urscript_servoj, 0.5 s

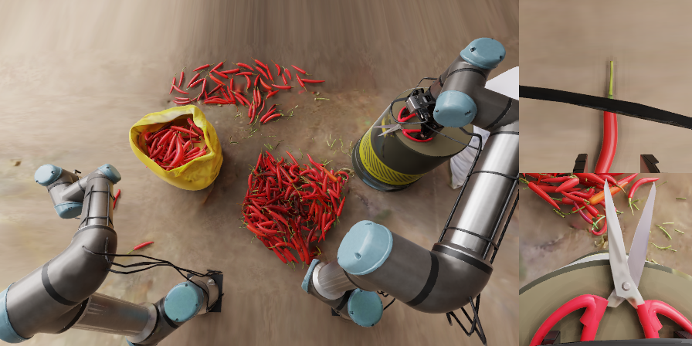R joints 61 -77 69 -81 -90 46, 573 -463 367, 0 0 -100, 96 27 0, 88. L joints 126 -68 101 -123 -90 -321, 394 755 71, 0 0 -100, 4 100 0, 45. Camera 144 -4 1131, 32 6 -94, 2 -100 -6
servoj([1.0672, -1.3453, 1.1988, -1.4188, -1.5742, 0.7985]) # right
rq_move(0) # right
servoj([2.1996, -1.1801, 1.7647, -2.1511, -1.5700, -5.6099]) # left
rq_move(123) # left

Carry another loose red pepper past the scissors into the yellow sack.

servoj([2.2183, -1.1243, 1.8522, -2.2928, -1.5700, -5.5964]) # left
rq_move(165) # left
